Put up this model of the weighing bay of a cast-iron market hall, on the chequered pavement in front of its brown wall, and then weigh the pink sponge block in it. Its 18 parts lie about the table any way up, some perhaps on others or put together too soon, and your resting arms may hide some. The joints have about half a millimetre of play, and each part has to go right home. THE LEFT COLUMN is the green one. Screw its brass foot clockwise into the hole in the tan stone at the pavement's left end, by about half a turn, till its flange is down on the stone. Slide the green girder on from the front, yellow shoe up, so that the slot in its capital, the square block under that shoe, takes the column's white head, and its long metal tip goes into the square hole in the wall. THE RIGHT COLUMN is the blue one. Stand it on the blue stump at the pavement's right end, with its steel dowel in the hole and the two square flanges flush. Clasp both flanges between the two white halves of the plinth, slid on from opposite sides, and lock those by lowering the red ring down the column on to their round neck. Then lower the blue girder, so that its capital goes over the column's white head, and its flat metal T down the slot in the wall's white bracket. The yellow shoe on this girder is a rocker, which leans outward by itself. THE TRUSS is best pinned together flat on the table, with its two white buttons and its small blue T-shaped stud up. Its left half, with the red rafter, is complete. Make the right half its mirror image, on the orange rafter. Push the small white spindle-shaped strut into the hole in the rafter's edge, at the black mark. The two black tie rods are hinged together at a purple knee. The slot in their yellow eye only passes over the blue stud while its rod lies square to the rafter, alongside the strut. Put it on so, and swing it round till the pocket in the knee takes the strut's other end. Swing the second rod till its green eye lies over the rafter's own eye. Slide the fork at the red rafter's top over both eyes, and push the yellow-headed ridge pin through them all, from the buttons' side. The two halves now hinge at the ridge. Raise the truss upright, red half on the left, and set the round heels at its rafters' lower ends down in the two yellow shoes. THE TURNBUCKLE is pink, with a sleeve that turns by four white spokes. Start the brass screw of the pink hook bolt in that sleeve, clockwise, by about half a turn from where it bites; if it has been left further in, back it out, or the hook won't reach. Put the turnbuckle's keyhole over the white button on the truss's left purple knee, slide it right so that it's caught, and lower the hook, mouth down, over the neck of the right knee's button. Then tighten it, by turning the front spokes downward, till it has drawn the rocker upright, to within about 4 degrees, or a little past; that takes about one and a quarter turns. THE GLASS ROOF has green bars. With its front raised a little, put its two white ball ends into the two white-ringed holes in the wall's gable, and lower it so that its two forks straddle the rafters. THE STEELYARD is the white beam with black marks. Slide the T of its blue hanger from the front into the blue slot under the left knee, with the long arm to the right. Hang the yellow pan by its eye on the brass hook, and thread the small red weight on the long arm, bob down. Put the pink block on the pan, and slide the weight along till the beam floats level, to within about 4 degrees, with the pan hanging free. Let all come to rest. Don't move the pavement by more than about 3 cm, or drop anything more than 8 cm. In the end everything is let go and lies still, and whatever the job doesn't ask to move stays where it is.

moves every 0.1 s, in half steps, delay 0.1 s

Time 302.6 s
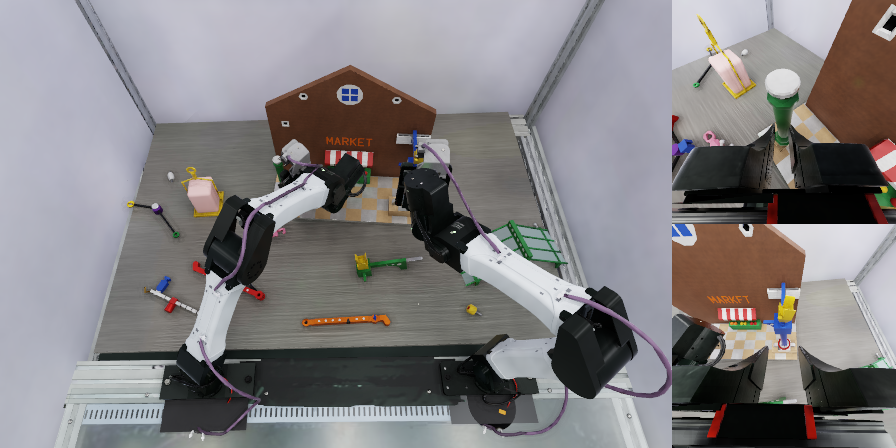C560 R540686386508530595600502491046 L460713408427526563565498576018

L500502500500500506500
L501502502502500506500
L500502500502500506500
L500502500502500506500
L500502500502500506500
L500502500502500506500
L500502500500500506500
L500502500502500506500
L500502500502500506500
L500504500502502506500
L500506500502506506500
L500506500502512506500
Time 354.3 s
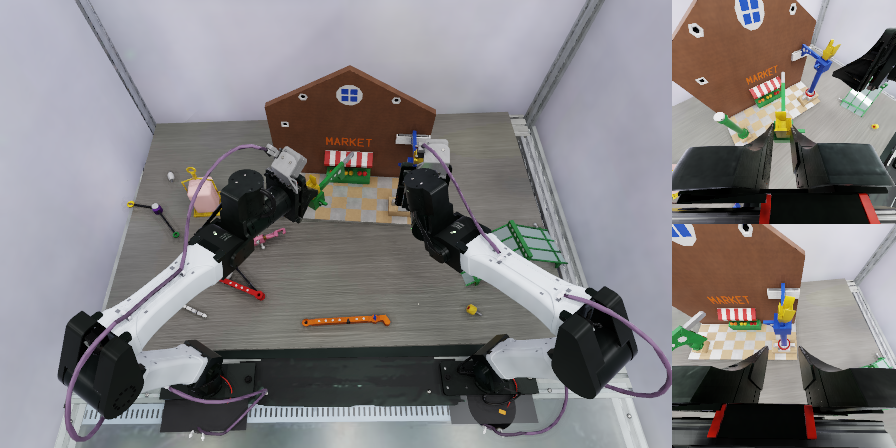C560 R540686386507530595600502491046 L483676379559524577580496440022

L409434544499438504490
L409438544499438504490
L408474546499438504490
L412508545497440505490
L428524532497452505490
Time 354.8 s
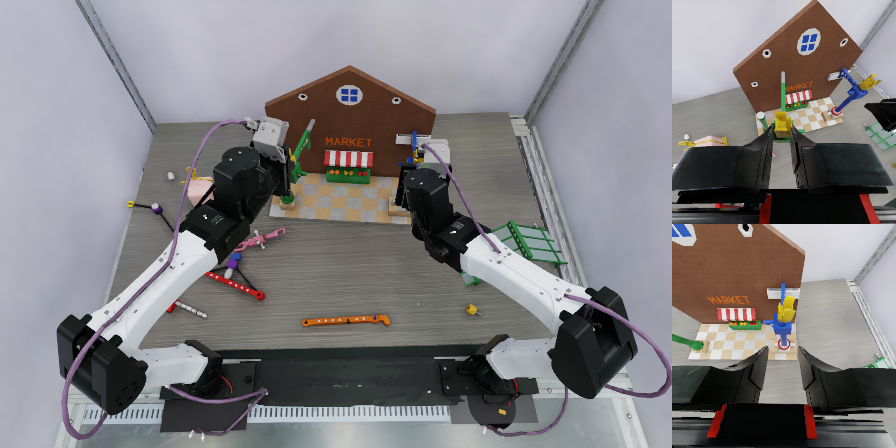C560 R540686386507530595600502491046 L470665387530524592595499469022

L445532524499464503490
L458530520501474502490
L466530517502480499490
L472528517504486499490
L480522515506490498490
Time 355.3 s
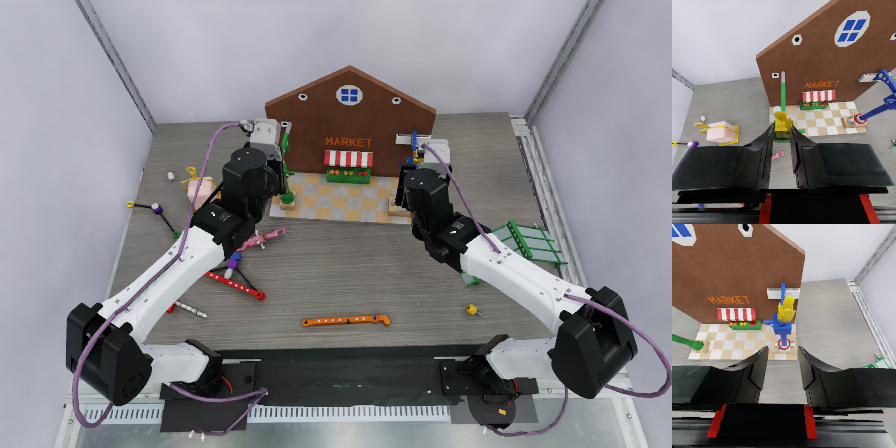C560 R540686386507530595600502491046 L464672391513528595599501486022

L483514514508492498490
L487506513508492498490
L487506513508492498490
L485506511506494498490
L487512511506494498490
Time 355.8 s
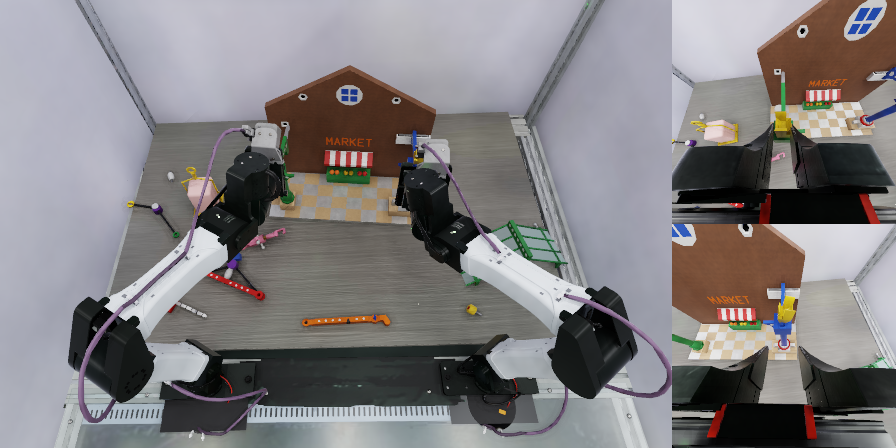C560 R540686386507530595600502491046 L463676393512528595599501488022

L487514511506494498490
L487510511506494498490
L486502509506496498490
L485494507506496498490
L487494506506496498490
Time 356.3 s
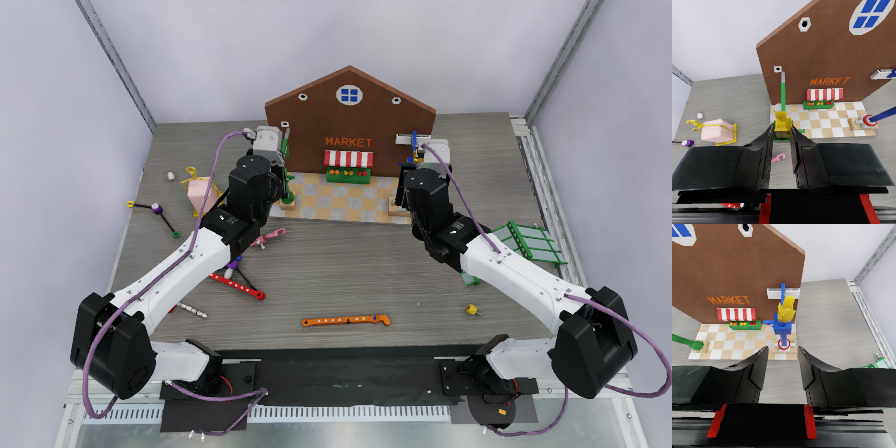C560 R540686386507530595600502491046 L463678393511528595599501488022

L489496504504496499490
L489494504504496499490
L489496504504496499490
L489496504504496499490
L489494504504496499490
L489494504504496499490
L489494504504496499490
L489494504504496499490
L489496504504496499490
L489496504504496499490
L490496503
L492498502
L494498500
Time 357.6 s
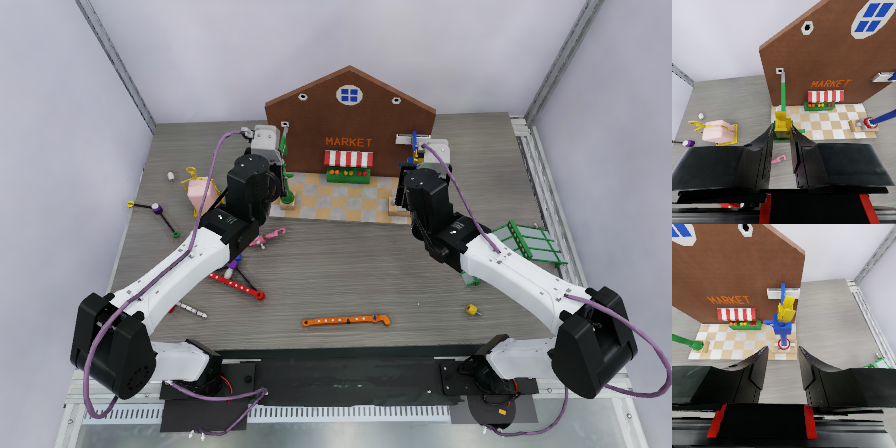C560 R540686386507530595600502491046 L462678394510527596599501489022

L492498501
L492498501
L494498500
L494500500
L492498501
L492498501
L494498500
L494498500
L494498500
L494498500
L494498500
L494500500
L494498500
L496496499
L498494501
L498494501
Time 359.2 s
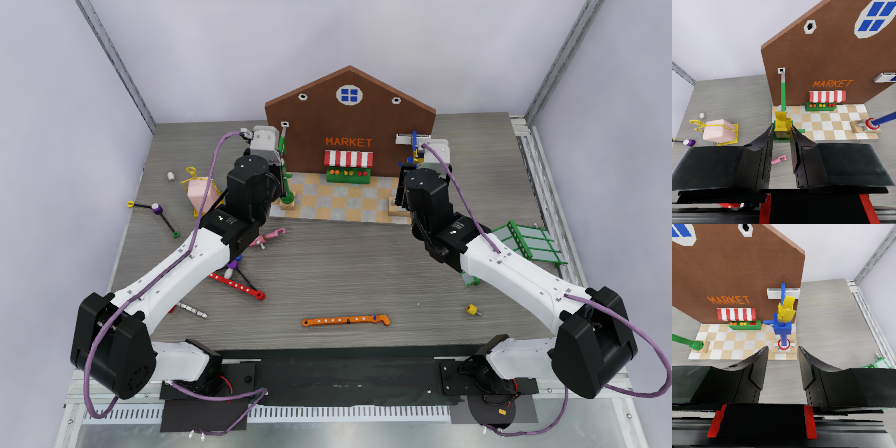C560 R540686386507530595600502491046 L462678394509527596600501490022

L498494501
L498496501
R477502499503490510500 L498496501
R455506498504480520500 L497496499
R434508498507470529500 L499496498
R419508497509462535500 L499496498
R413502497513458540500 L499496498
R408496496514458544500 L499496498
R405494497514456544500
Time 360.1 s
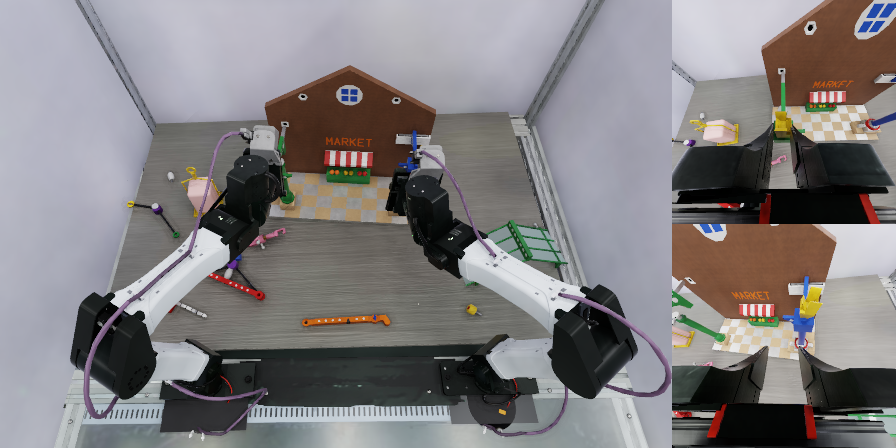C560 R531689386489528595598516507046 L462678394509526596600501490022

R403492498514456544500 L499496498
R401498500515454541500 L499496498
R403502500515454541500 L499496498
R404502502515452539500 L499496498
R404498503517452539500 L500496500
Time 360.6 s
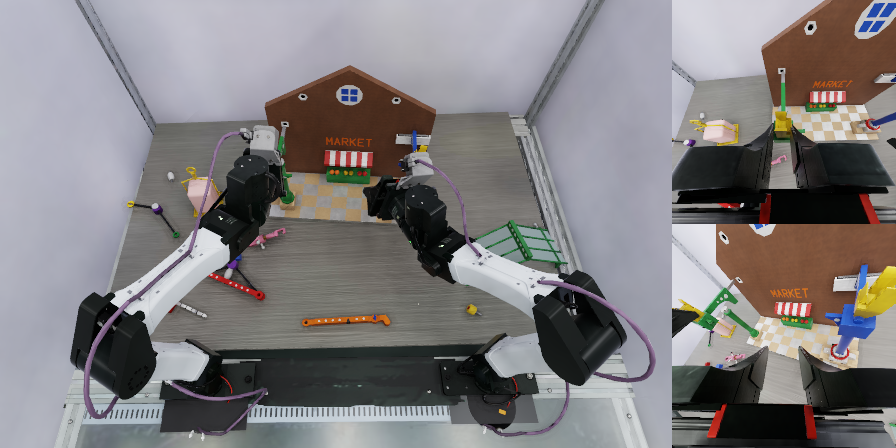C560 R515692386462518591589535530046 L462678394509527596600501490022

R406496507519450538500 L500496500
R410498508519450538500 L500496500
R416502512520450536500 L500496500
R416500514522448535500 L500496500
R414490519524448534500 L500496500
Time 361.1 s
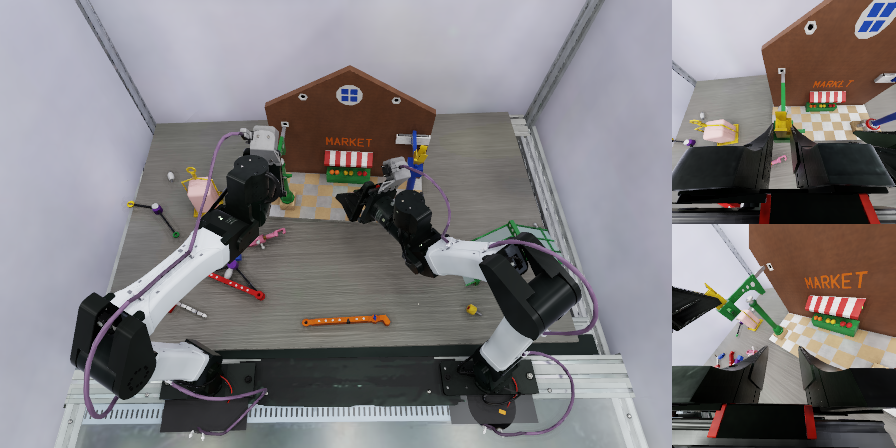C560 R499701389438507578571548552046 L462678394509527596600501490022

R413478524528446535500
R418470520528450535500
R431472514527454531500
R446478507523460524500
R466472500519470519500
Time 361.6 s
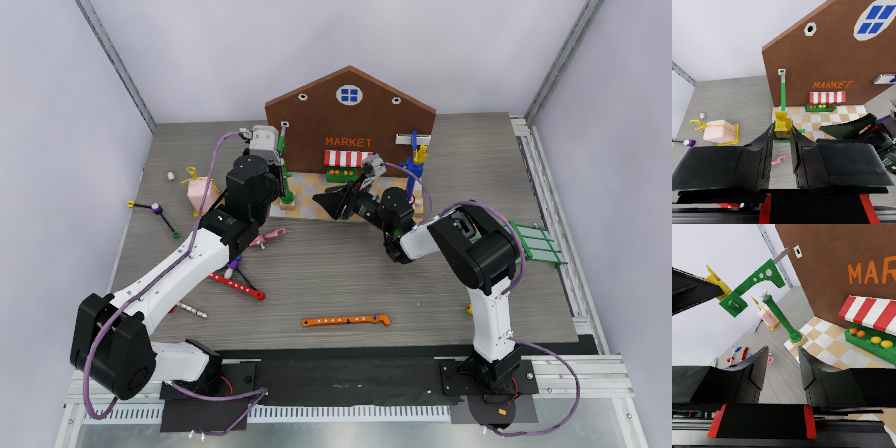C560 R484707394420491559546553571046 L461678394509526596600501490022

R475476502516476516500
R480480502513480513500
R479488507512482511500
R483498507509484510500
R487498506509484508500
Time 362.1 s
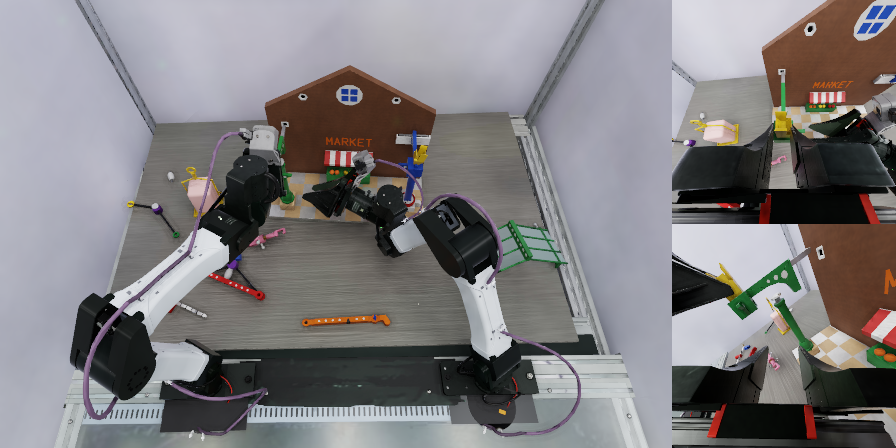C560 R477706395414482547533551579046 L461678394509526596600501490022

R488498508507486508500
R490496507507486508500
R490496507507488508500
R496496506506490506500
R501496504506494504500
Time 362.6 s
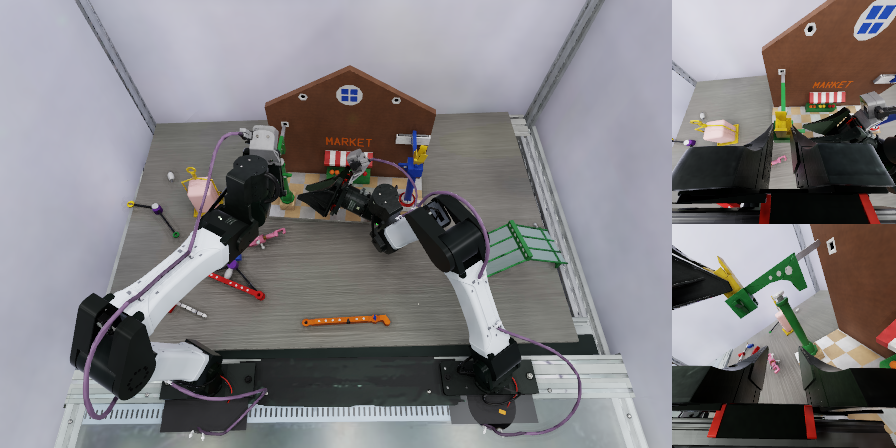C560 R474708396411478540525551583046 L461678394509526596600501490022

R505494503505496503500
R506492504
R506494504
R506494506
R506494506
R506494506
R506494506
R506494506
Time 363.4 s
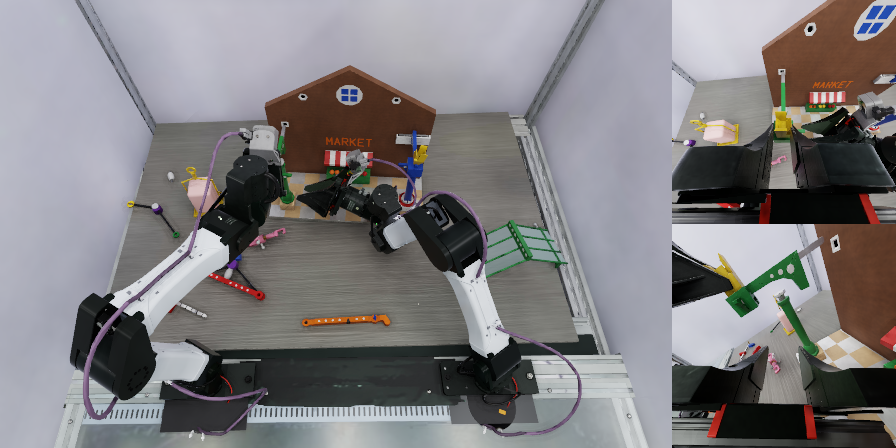C560 R474708395411477539523550583046 L461678394509526596600501490022

R504494507
R503498503
hold
hold
R499504498
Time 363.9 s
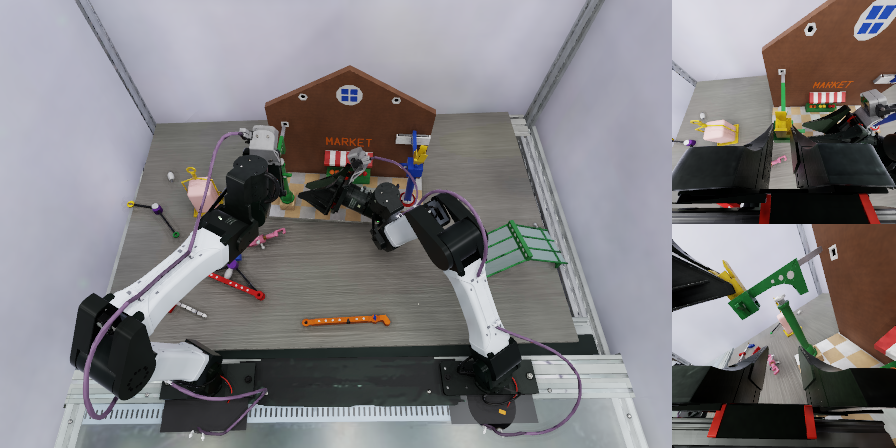C560 R474706397411475538522549584046 L461678394509526596600501490022

R499504498
R499504498
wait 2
L500502500
L499506503
L499510503
L499512503
L501518502
L503524501
L503526501498500501490
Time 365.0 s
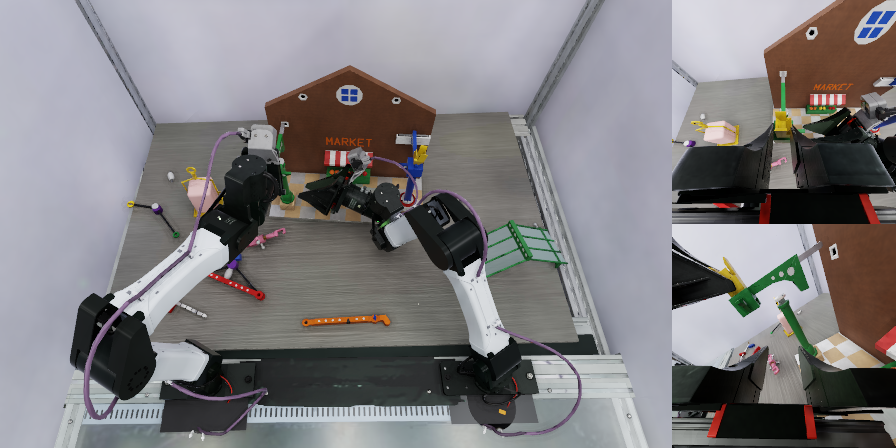C560 R474706396411475538522549584046 L461677395509525597600500491022

L503526501
L501524504
L502524506
L502524508
L502526508
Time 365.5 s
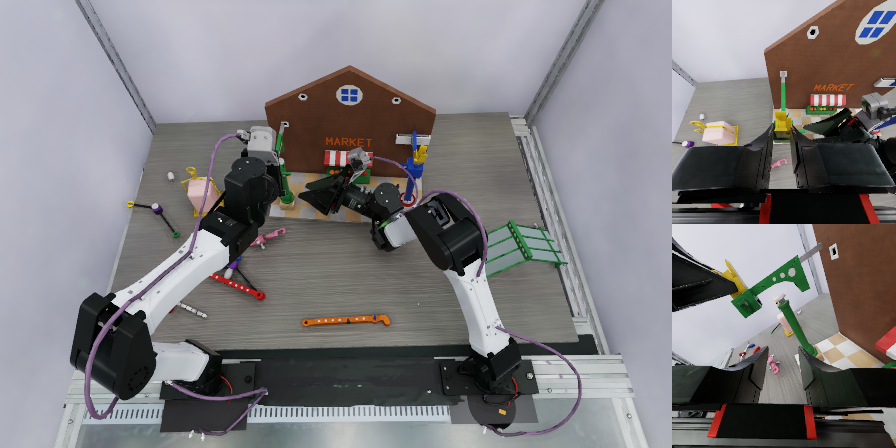C560 R474707396411475538522549584046 L461678395508523597600500491022

L504528507494502502490
L504530505494502502490
L506528504494502502490
L507526502494502502490
L505528503492502502490
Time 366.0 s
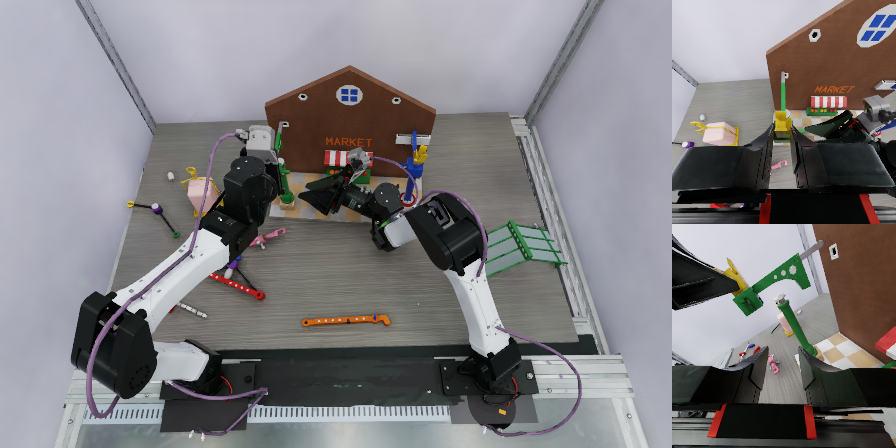C560 R474707396411475538522549584046 L460677396508523597600499492022

L505528503492502502490
L507528502492502502490
L507528502492502502490
L507528502492502502490
L507528502492502502490
L507528502492502502490
L504524501494502502490
L504516499
L501510497
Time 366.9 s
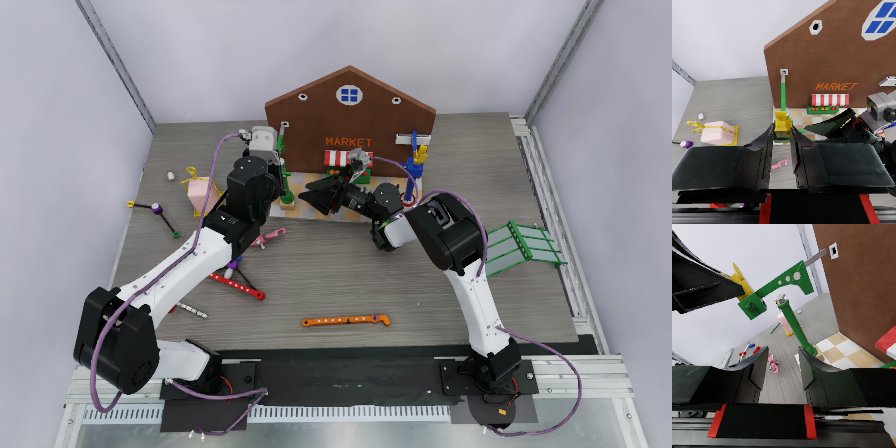C560 R474707396411475538522549584046 L461680396508525597600500492022

L501508497
L501508497
L501506497
L501506497
L501506497
L501506497
L501504497
L501504497
L501504497
L501504497
L501504497
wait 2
L501502502
L502500506
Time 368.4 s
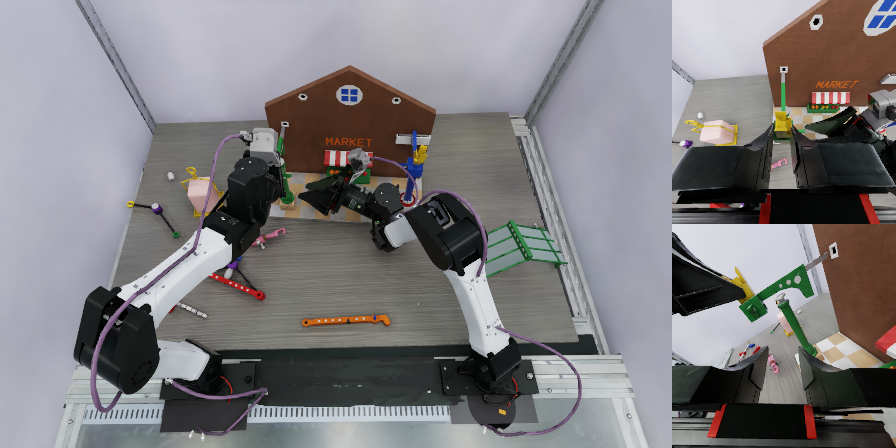C560 R474707396411475538522549584046 L461681396508526596600500491022

L502500506
L501498504
L501496504
L499494504
L499494504
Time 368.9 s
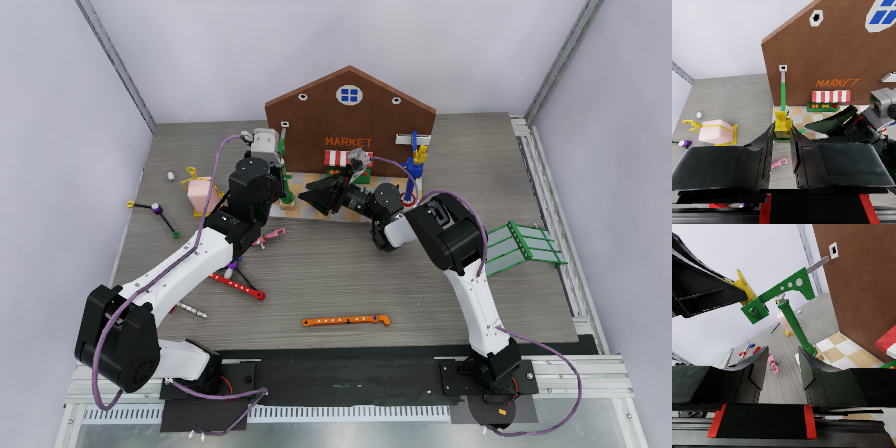C560 R474707396411475538522549584046 L461682396508526596600501491022

L499494504
L499492504
L499494504
L499494504
L499492503
L499492503
L499492503
L499492503
L499492503
L499492503
L499492503
L499492503
L499492503
L499492503
L499494503
L501494502
L501494502
L501496502
L501496502
L503496501
L503496501
L503496501
L503496501
L503496501
L503496501
L503496501
L503496501
L503496501
L503496503
L501496504
L502496506
L502498506
L501498504
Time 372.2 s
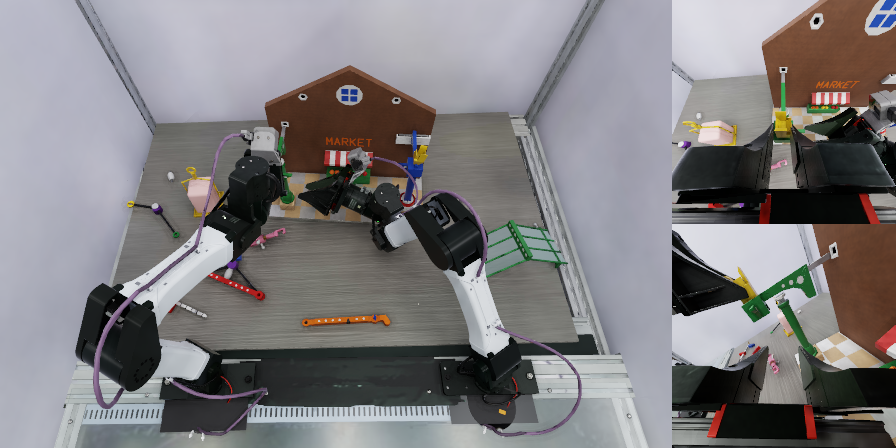C560 R474707396411475538522549584046 L461682397508526596600500491022

L501498502
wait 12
L498498501
L498496501
L498496501
hold
hold
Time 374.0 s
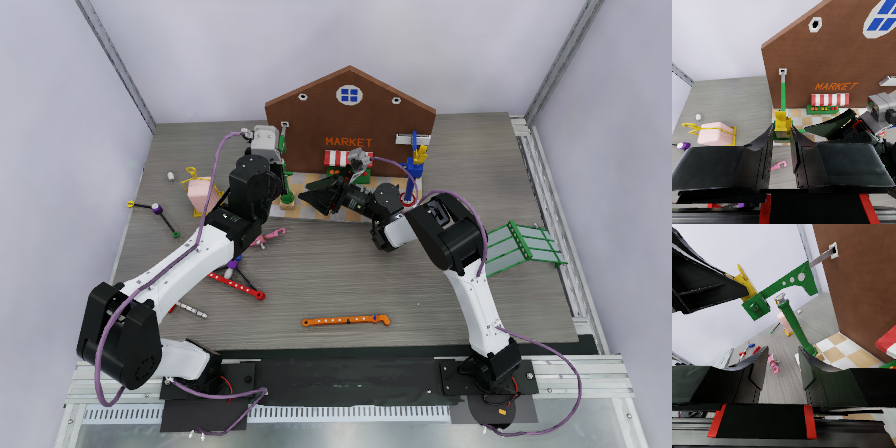C560 R474707396411475538522549584046 L461681398509525596600500491022

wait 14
L498502501
L498502501
hold
hold
hold
hold
hold
hold
L501502497
L501504497
L501504497
L501504497
L501504497
L501504497
L501504497
L501504497
L501504497
L503504497
L501504497
L502504499
hold
hold
hold
hold
hold
L501500502
L501500504
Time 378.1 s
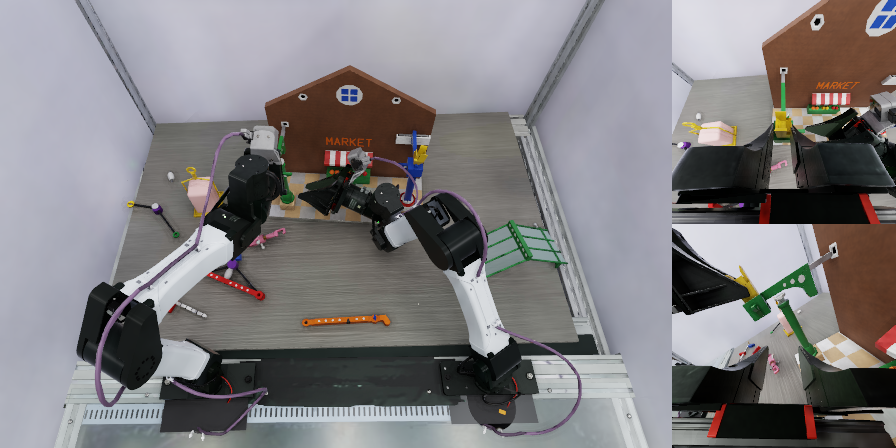C560 R474707396411475538522549584046 L461682398508526596600500491022

L502498506
L501498504
L501500504
L501500504
L501500504
L501500504
L501500504
hold
L501500504
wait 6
L501496504
L501494504
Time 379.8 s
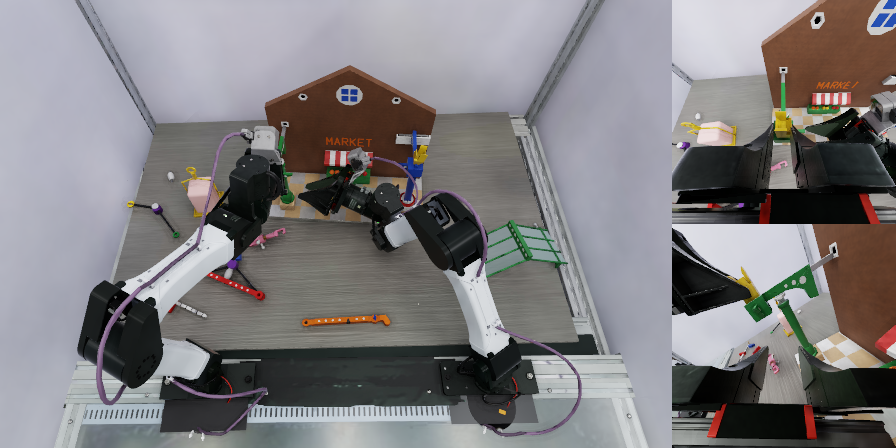C560 R474707396411475538522549584046 L461682398508526596600500491022

L501494504
L502492506
L499492504
L501492504
L499492503
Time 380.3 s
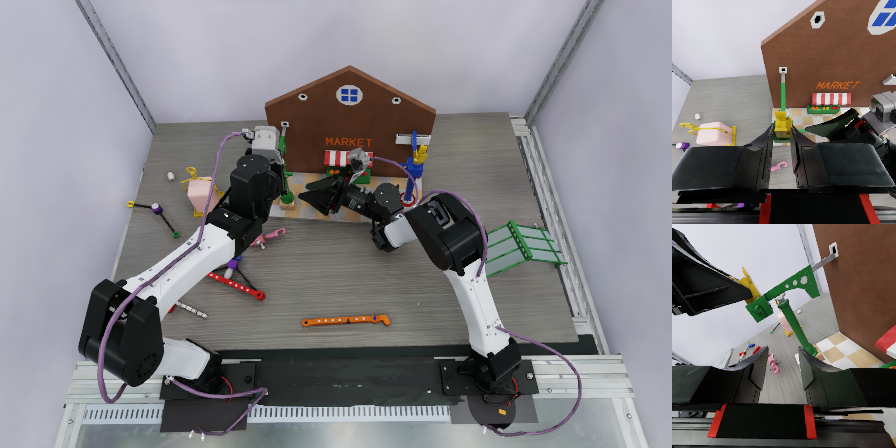C560 R474707396411475538522549584046 L461682398508526596600500491022

L499492503
L499492503
L499492503
L499492503
L499492503
L499494503
L499496503
L499496503
L499496503
L499496503
L499494503
L499496503
L499496503
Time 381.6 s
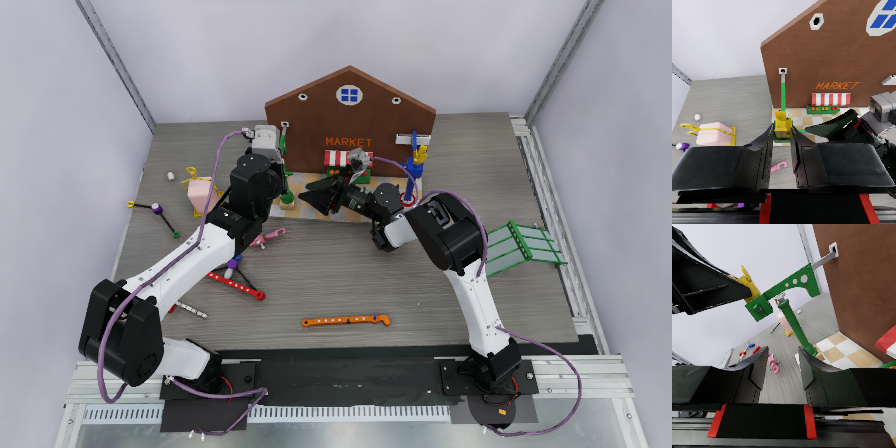C560 R474707396411475538522549584046 L461682398509526596600500491022

L499496503
L499496503
L499496503
L499496503
L499496504
L499496504
L500496506
L500496506
L500496506
L499498504
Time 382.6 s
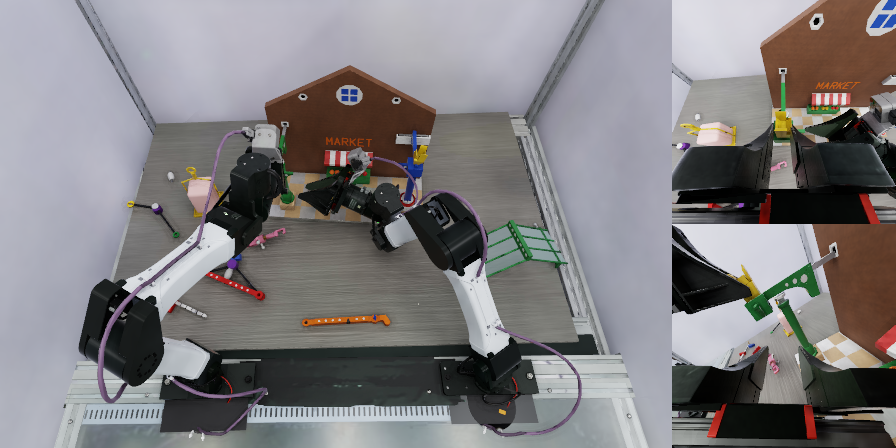C560 R474707396411475538522549584046 L461682398509527596600500491022

L499498504
L499498504
L499498504
L499498504
L499498504
L499498504
L499498504
L499498504
L499496503
L499496503
L499496504
L499496504
L500498506
L500496506
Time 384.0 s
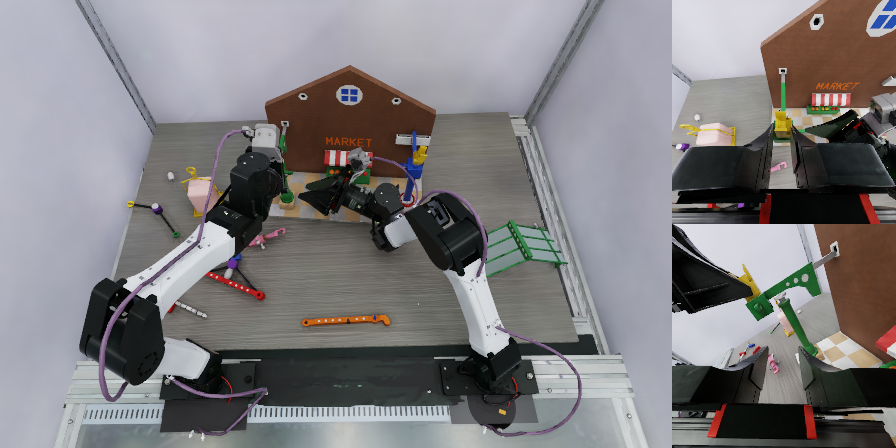C560 R474707396411475538522549584046 L461682399509527596600500491022

L499496504
L499496504
L499496503
L499496503
L499496503
hold
L499496503
hold
hold
hold
hold
hold
hold
L500498500
L501498497
L501498497
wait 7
L499496498
L497496499
L497496499500502500490
L496494499
L496494499500504500490
L492494501
L492494501
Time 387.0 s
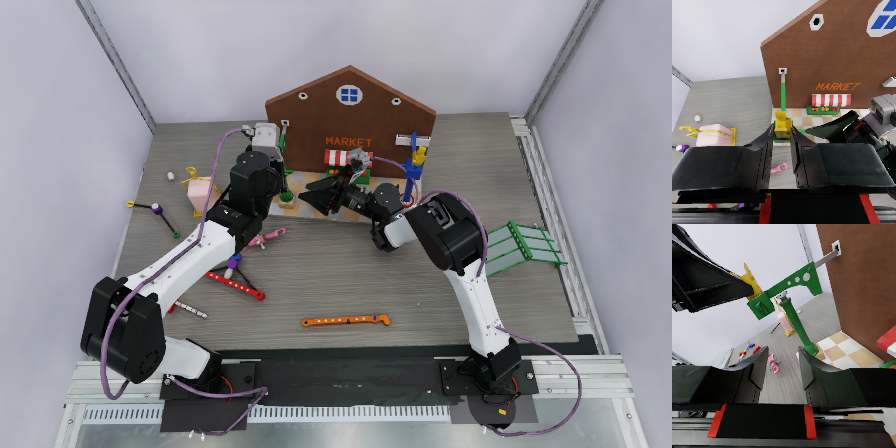C560 R474707396411475538522549584046 L461682400509526596600500490022

L493494498
L495494497
L495494497
L495494497
L495494497
L495494497
L495494497
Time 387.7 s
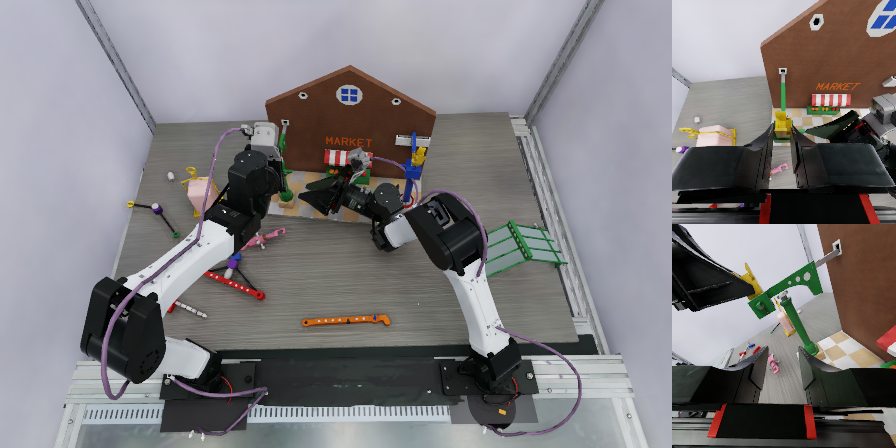C560 R474707396411475538522549584046 L461682400510527596599500489022

L497494497
L499494496
L499494496
L499494496
L499494496
L499496496
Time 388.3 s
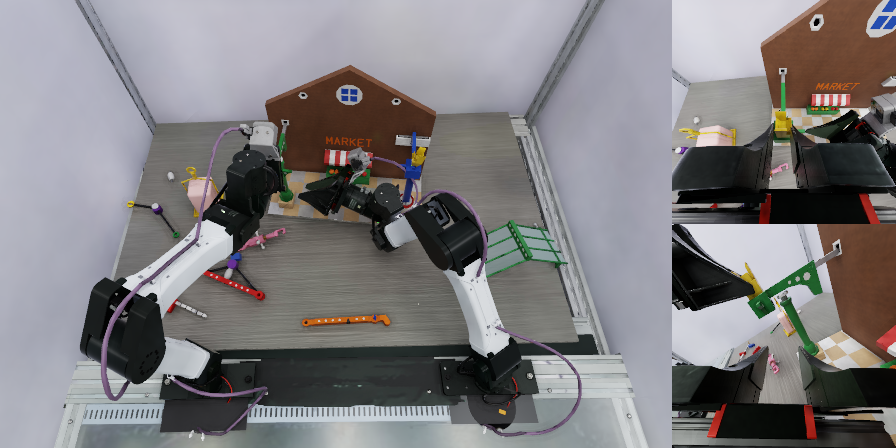C560 R474707396411475538522549584046 L461681400511526596599500489022

L501504496
L501504496
L501504496
L501504497499502503490
L500504500
L501504502
L501504504
L501504504
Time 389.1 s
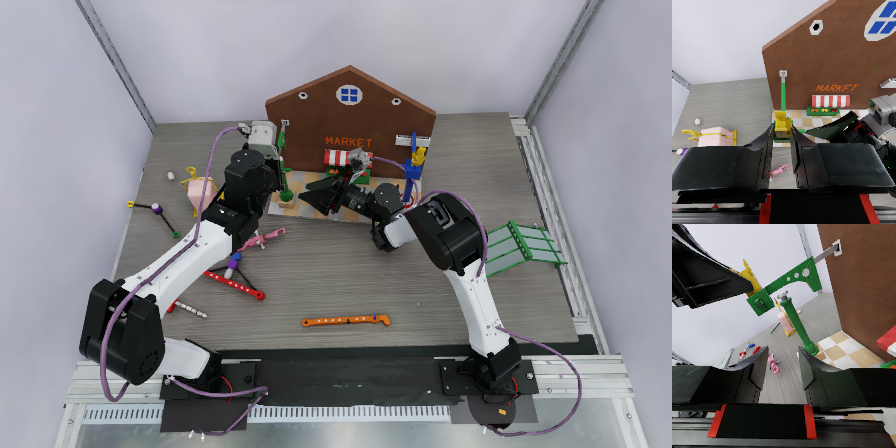C560 R474707396411475538522549584046 L460681400511525596599500489022

L501504504
L503504503
L503504503
L503504503
L503504503
L503504503
L503504503
L503504503
L503504503
L503504501
L503504501
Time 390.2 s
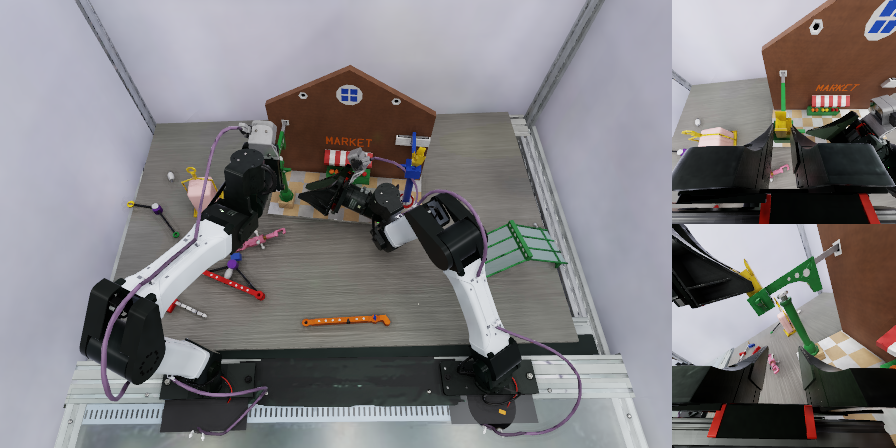C560 R474707396411475538522549584046 L460681401511526596599500488022

hold
L501504502
L501504504
L501504504
hold
hold
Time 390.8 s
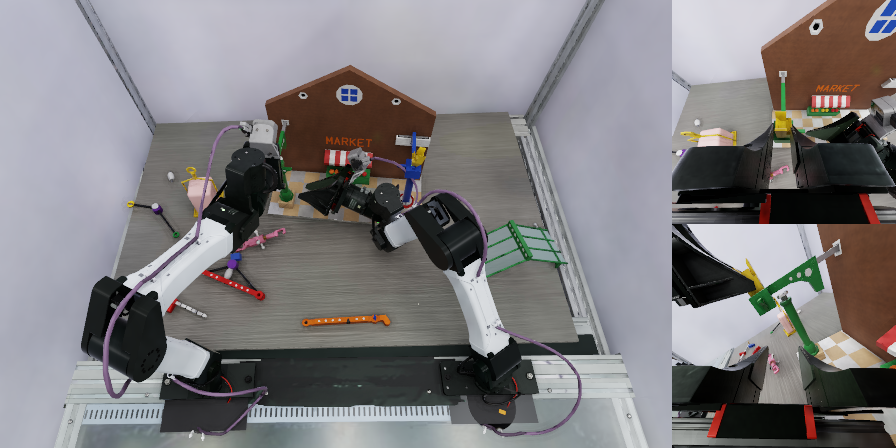C560 R474707396411475538522549584046 L461681401511526596599500488022

hold
hold
hold
L501504504
L501504504
L501502502
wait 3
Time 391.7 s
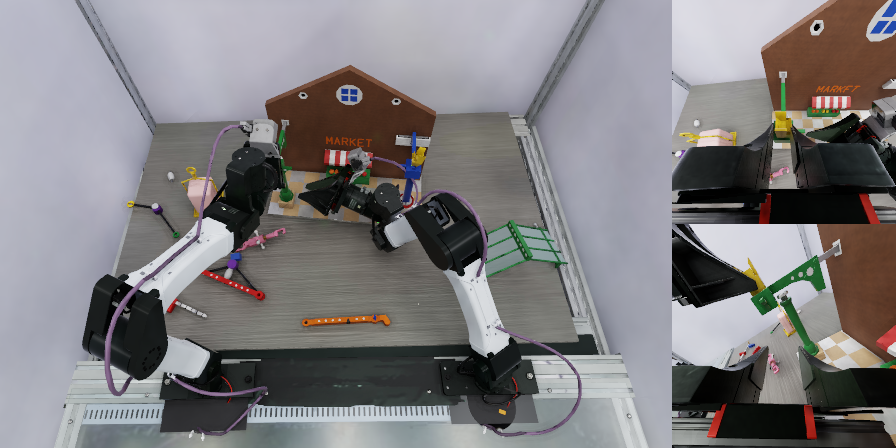C560 R474707396411475538522549584046 L461681402511525596599500488022

L500502500
L501502502
hold
L499502504
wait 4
L501502502
L501502504
hold
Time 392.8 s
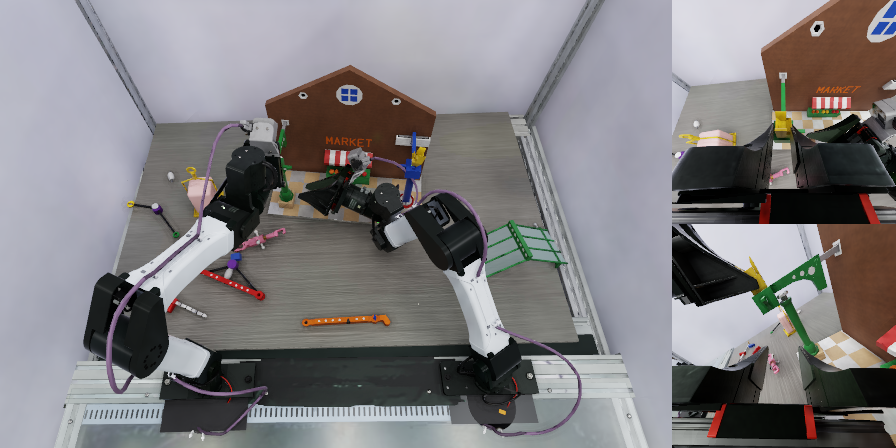C560 R474707396411475538522549584046 L461681403511525596599500488022

hold
hold
hold
L501502502
hold
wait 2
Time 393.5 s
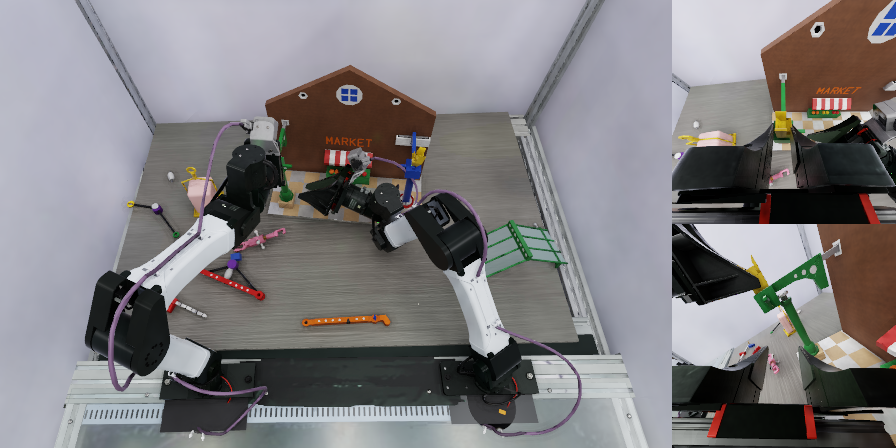C560 R474707396411475538522549584046 L461681403511525596599500488022

hold
hold
L501502502
L500502506
L499502504
hold
hold
hold
hold
L499502503
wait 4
L499500503
hold
hold
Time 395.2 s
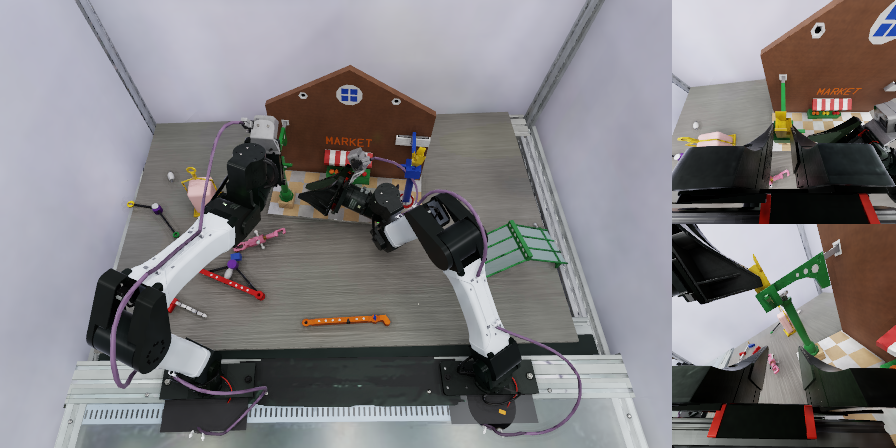C560 R474707396411475538522549584046 L461681404511526596599500488022

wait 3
L500500500
L499500503
L499500504
L500500506
L500500506
hold
hold
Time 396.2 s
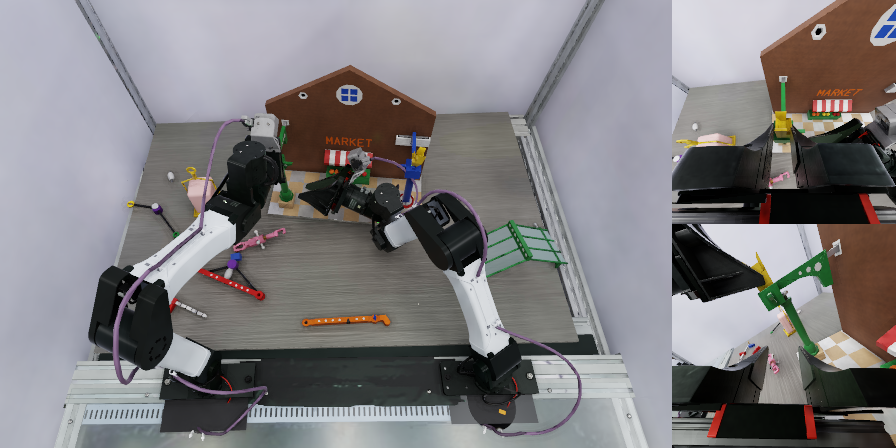C560 R474707396411475538522549584046 L461681405512526596599500488022

hold
hold
hold
L501500502
L499500504
L499500504
L499502504
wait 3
L501500502
L501500504
L501500504
L500500506
hold
hold
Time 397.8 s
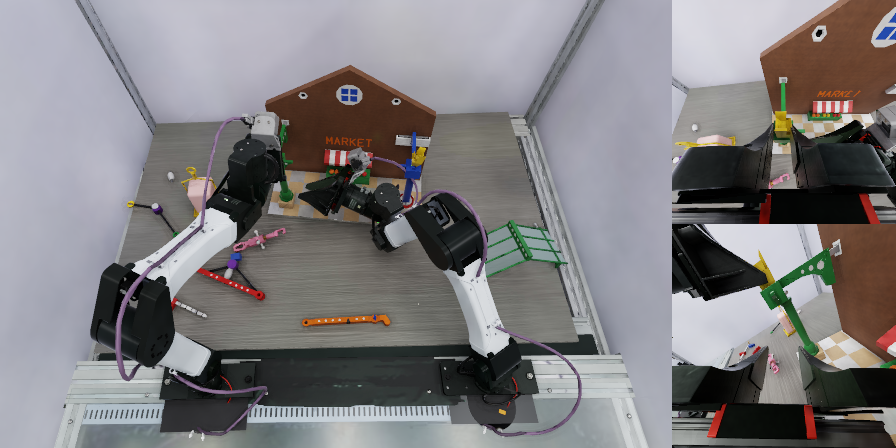C560 R474707396411475538522549584046 L461681406512526596599500488022

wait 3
L501500502
L501500504
L500500506
L500500506
L499500504
hold
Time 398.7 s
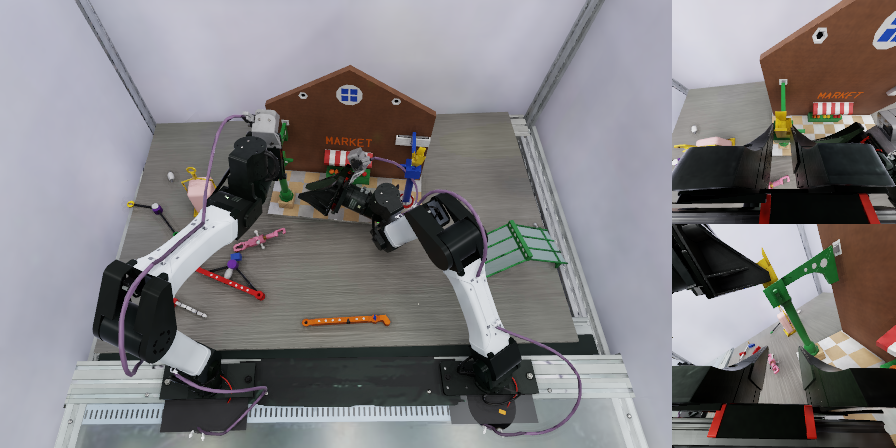C560 R474707396411475538522549584046 L461681408512526596599500488022

hold
hold
L501500502
L501500504
L502500506
L500500506
L499500504
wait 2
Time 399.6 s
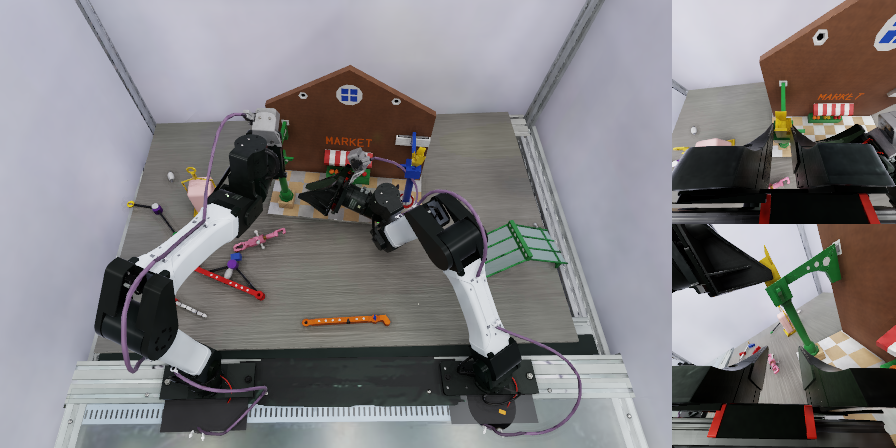C560 R474707396411475538522549584046 L461681409512526596599500488022

hold
L501500502
L501500504
L500500506
L500500506
L501500504
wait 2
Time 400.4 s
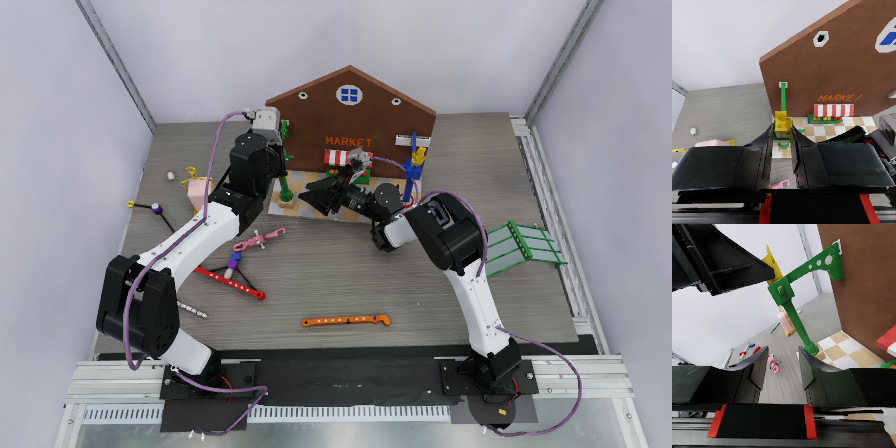C560 R474707396411475538522549584046 L461681410512526596599500488022

hold
L500500500500500500514
L500500500500500500514
L501500504500500500513
L503512501
L503524497492502502500
L503530495490502503500
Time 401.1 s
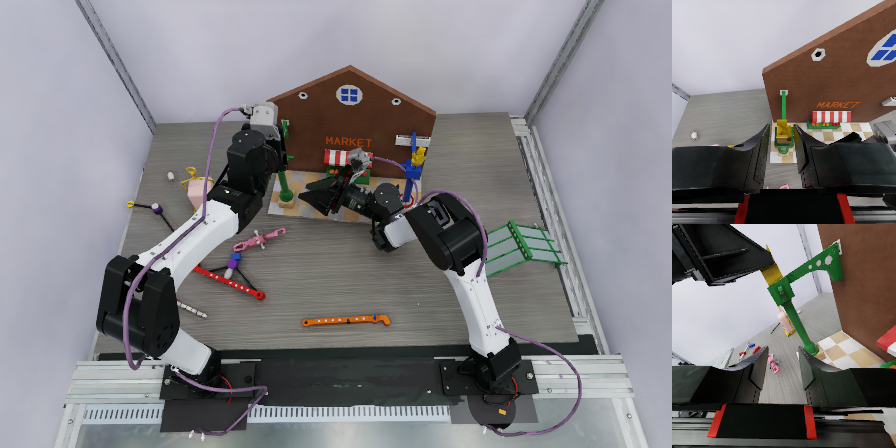C560 R474707396411475538522549584046 L461677411512522597599499488034

L502530493490502503500
L504528492490502503500
L504528492490502503500
L504528492490502503500
L503530491490502503500
L503530491490502503500
L503530491490502503500
L503530491490502503500
L503530491490502503500
L503530491490502503500
L503528491490502503500
L503526491492502502500
L504522492492502502500
